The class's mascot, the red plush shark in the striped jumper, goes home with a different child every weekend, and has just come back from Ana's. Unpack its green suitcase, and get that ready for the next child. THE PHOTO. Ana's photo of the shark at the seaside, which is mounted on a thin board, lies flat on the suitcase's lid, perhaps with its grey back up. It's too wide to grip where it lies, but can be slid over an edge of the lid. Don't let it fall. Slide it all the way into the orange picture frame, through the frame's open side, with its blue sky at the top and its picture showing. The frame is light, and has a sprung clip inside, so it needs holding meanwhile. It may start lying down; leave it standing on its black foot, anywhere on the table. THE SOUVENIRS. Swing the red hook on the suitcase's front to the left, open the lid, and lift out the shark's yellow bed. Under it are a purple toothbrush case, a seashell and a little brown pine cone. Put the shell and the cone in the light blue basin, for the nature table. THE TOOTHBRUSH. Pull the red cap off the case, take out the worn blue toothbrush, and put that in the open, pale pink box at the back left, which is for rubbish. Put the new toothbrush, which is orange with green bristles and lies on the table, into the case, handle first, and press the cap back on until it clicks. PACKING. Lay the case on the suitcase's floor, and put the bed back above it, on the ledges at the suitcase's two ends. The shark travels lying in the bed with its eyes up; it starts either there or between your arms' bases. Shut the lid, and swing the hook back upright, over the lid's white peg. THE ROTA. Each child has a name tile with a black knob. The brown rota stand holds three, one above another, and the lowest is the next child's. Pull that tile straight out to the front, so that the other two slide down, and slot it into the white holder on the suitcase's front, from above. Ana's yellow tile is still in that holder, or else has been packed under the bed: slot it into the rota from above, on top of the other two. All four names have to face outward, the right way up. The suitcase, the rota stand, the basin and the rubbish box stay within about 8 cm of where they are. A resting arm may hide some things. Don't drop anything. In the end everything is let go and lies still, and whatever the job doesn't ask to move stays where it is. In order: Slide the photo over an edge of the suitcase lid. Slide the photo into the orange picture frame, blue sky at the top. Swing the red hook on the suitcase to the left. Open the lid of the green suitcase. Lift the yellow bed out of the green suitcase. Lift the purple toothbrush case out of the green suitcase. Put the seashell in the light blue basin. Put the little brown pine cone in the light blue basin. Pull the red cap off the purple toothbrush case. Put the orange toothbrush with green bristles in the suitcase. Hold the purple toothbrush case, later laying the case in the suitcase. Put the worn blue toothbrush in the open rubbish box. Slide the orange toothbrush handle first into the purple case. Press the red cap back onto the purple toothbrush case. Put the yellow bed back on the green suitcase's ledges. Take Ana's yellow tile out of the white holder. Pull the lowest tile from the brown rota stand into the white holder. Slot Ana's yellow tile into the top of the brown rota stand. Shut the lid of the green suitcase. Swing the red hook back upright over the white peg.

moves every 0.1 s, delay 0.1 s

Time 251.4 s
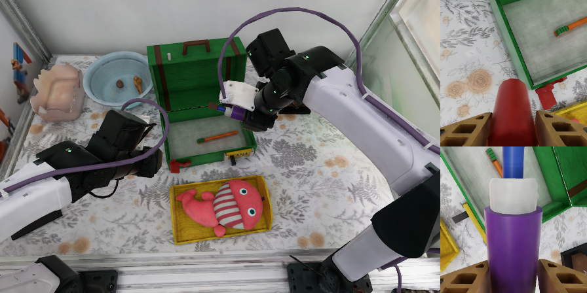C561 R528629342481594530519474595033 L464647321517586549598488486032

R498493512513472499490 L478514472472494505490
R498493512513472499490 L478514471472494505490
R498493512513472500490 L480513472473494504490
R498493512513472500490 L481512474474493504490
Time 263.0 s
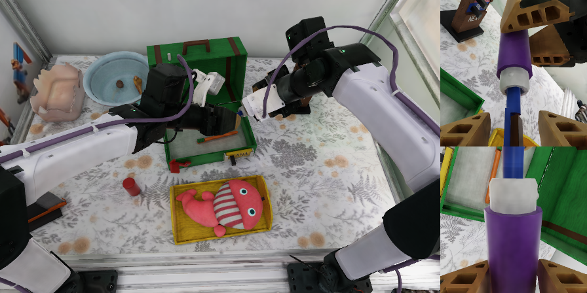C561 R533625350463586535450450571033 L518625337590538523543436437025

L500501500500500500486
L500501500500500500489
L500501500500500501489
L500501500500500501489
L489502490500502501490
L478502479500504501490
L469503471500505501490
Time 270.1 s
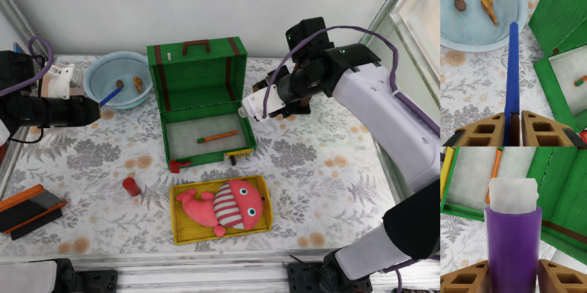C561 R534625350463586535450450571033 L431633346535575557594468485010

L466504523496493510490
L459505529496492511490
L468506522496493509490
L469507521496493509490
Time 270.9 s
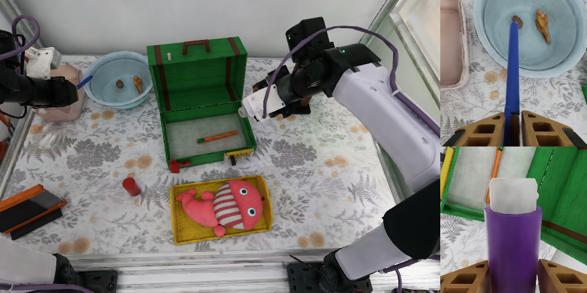C561 R534625350463586535450450571033 L412635359516580557598481499010

L466510520496493509490
L458511525496492510491
L466511519496493508491
L467512519497494509491
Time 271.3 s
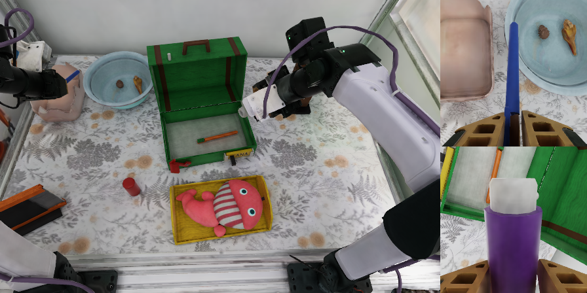C561 R534625350463586535450450571033 L402636365507582557599487505010

L466511522497494509491
L460511529498493510491
L465511524498493509491
L466514523499493508491
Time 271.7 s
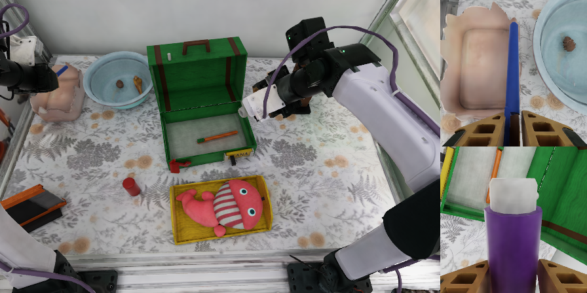C561 R534625350463586535450450571033 L393638371500582557599493510010

L466515526501494508491
L462515533503493509491
L469527526503494508491
L478534518502496506491
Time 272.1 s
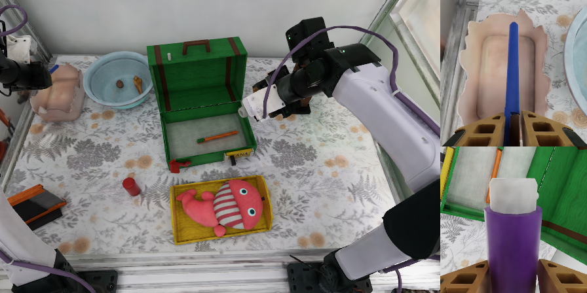C561 R534625350463586535450450571033 L385643377493583556599498515010

L487532511501497505491
L491535507499498504491
L492537505498498503491
L493536504498498503491
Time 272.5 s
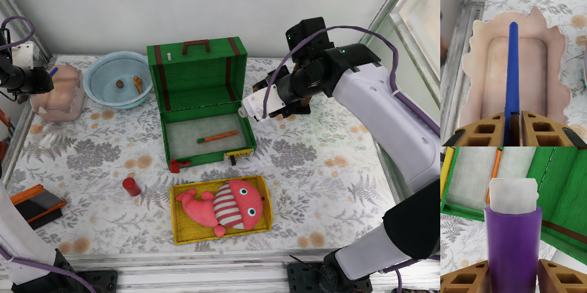C561 R534625350463586535450450571033 L382649379491581557599499516010

L493534503498498503491
L493528503498498503491
L495524502498498502491
L496521501498498502491
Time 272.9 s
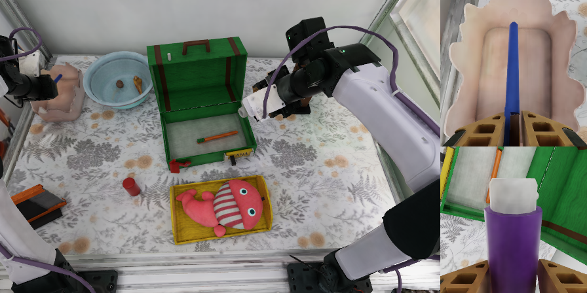C561 R534625350463586535450450571033 L382655378491582557599500516010

L498522499497498501491
L499521498497499500491
L500520498497499500491
L500519498497499500491
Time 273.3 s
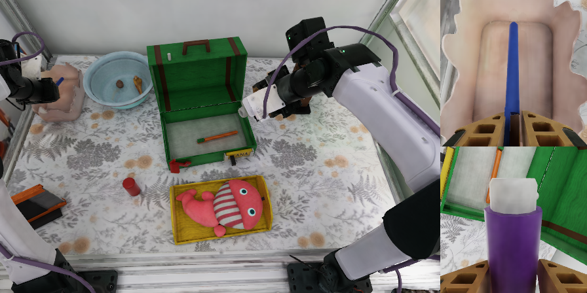C561 R534625350463586535450450571033 L383658377492583555599499516010

L499516499
L498514501
L498512502
L498511503
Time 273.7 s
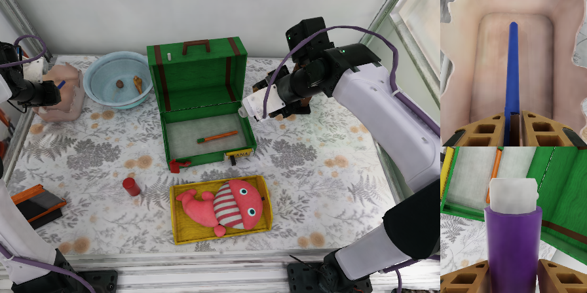C561 R534625350463586535450450571033 L383659376492584554599499516010

L498511503
L498511503
L498511502
L498510501
L499506501
L499502501
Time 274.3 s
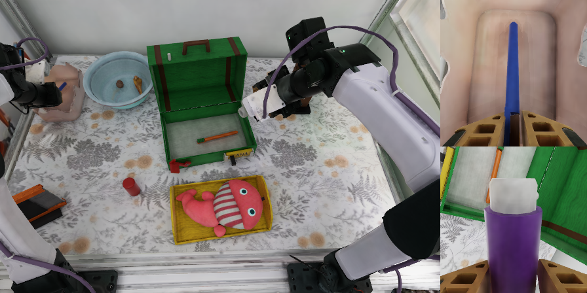C561 R534625350463586535450450571033 L383662377492584554599499516010

hold
hold
hold
hold
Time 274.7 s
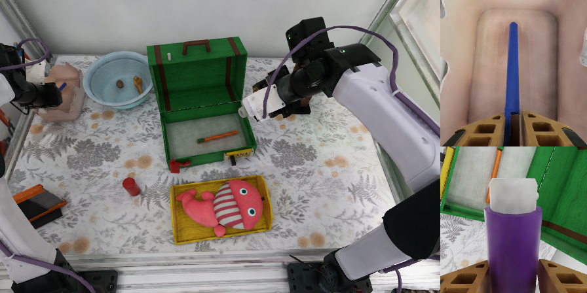C561 R534625350463586535450450571033 L383662377492584554599499516010

hold
hold
L500499500500499500517
L500499500500499500517
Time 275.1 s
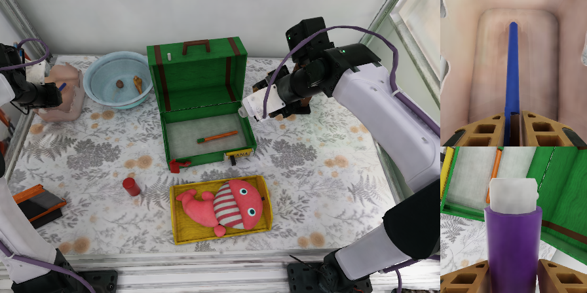C561 R534625350463586535450450571033 L383662377491584553599500516011

L500499500500500500513
hold
hold
hold
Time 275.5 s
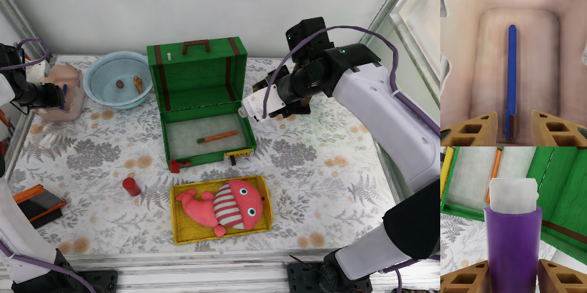C561 R534625350463586535450450571033 L383662377491584553599500517025

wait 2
L500489501502500500500
L500478501
L504462493501502499500
L509446485499503498500
L519436484501507499500
L527428486504512499500
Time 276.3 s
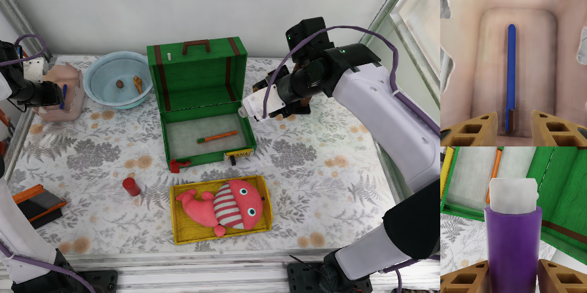C561 R534625350463586535450450571033 L383658375492585551599499517025

L538442488505517499500
L549461488505521498500
L552478487503522497500
L554487485502523497500
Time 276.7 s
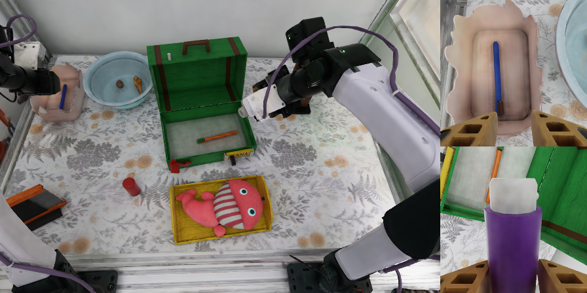C561 R534625350463586535450450571033 L391645374498583556600499505025

L553487485503523497500
L549483485505522497500
L550480484507522497500
L550479484508522497500
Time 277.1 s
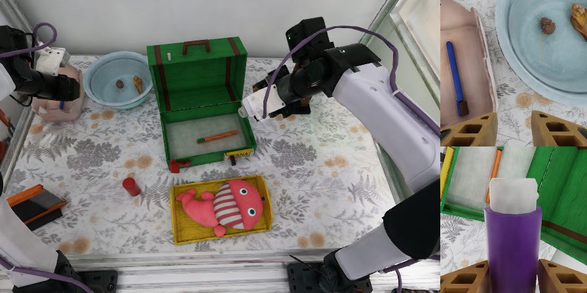C561 R534625350463586535450450571033 L405646371510583554599497487025

L549480485508522497500
L551481486509522497500
L551482484510523496500
L549483483510522496500
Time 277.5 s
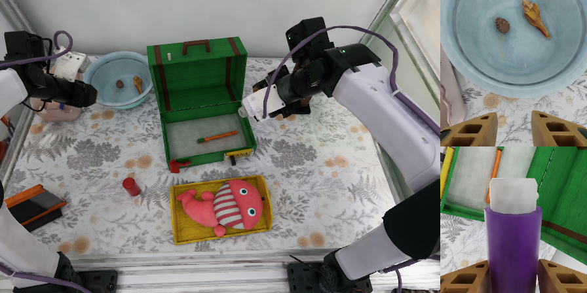C561 R534625350463586535450450571033 L419646367522582553595495469025

L549483483510522496500
L549483483510522496500
L549484483510522496500
L549487481510522496500
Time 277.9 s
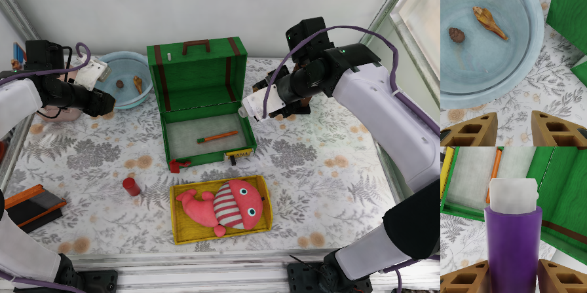C561 R534625350463586535450450571033 L433646363533579551587494452025

L548488481510521496500
L548489480510521495500
L548491481510521495500
L548492482509521495500
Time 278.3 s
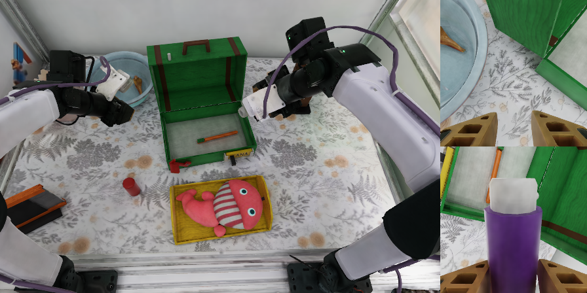C561 R534625350463586535450450571033 L447649358544577547577495437025

L548493482509521495500
L536490486508517495500
L536494487508517495500
L539497489508518495500
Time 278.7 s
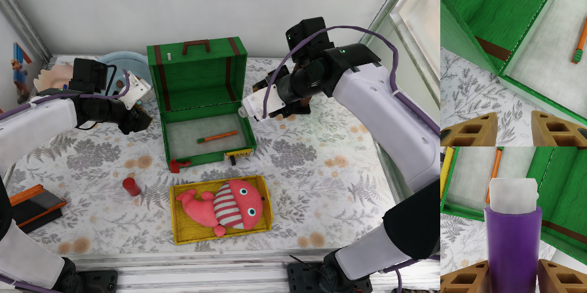C561 R534625350463586535450450571033 L460650355552574542566497425025

L546501488507520495500
L539503488505517496500
L537509489504517496500
L538511492505517496500
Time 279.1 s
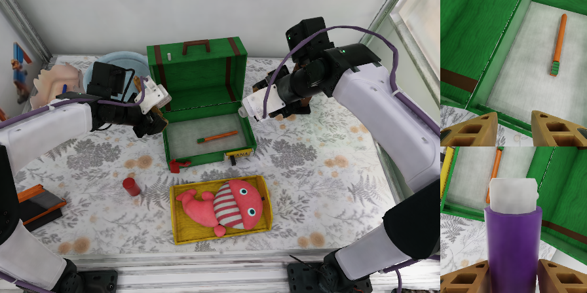C561 R534625350463586535450450571033 L471651353559571538554500416025

L543512492505519496500
L537508492504516496500
L530506493503514496500
L523503496504511496500
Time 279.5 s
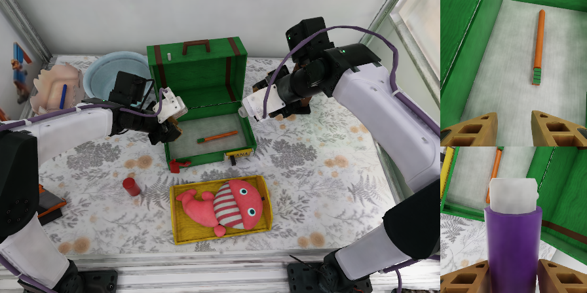C561 R534625350463586535450450571033 L481658351564571530543500410025

L521504497503510496500
L520505495502509497500
L519503494501509497500
L517500496501508497500
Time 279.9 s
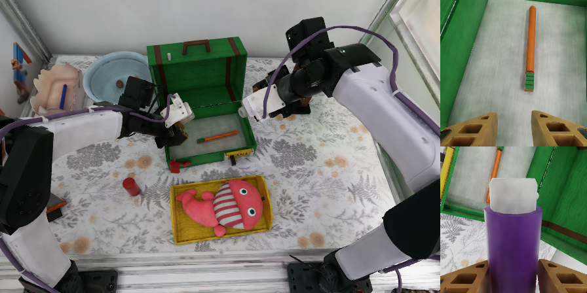C561 R534625350463586535450450571033 L485663350565571527538500408025

L514498497502507496500
L513498497502507496500
L513499496501507496500
L513500495501507497500
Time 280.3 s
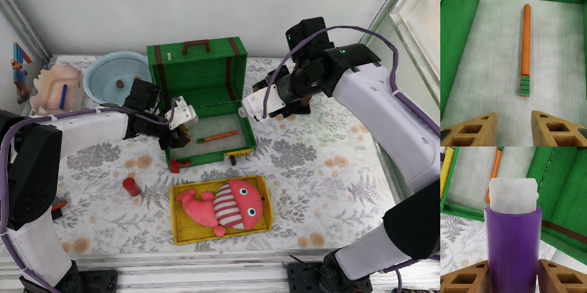C561 R534625350463586535450450571033 L487665350565572525536500407025

L512498495501507497500
L511495497501506496500
L510493498502505496500
L509493498502505496500
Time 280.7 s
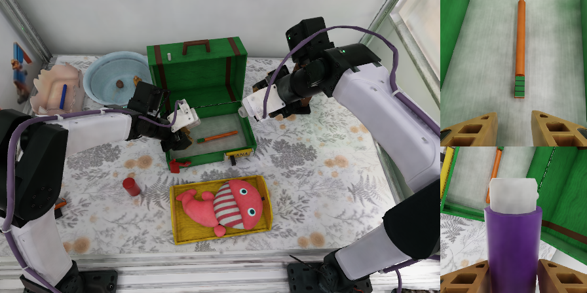C561 R534625350463586535450450571033 L489667349565572523534499406025

L509493498501505496500
L508493497501505496500
L508493497501505496500
L507494497501504497500
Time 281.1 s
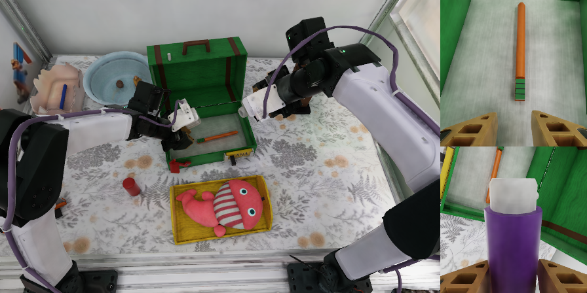C561 R534625350463586535450450571033 L489667349566571523533499406025

L505495498501503498500
L503496499
L501498500
hold
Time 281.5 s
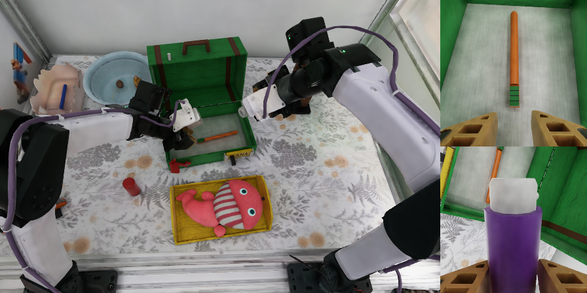C561 R534625350463586535450450571033 L491665348568570521530500405025

hold
hold
L506507505500498500500
L511512509500496501500
L514516512501495501500
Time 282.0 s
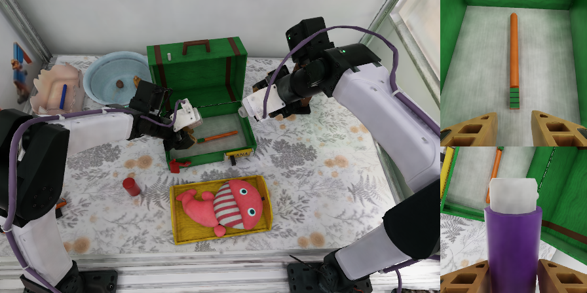C561 R534625350463586535450450571033 L492666349569569521530500404025

L511517512500494502500
L504512511500493502500
L502509510500494502500
L502508507500496501500
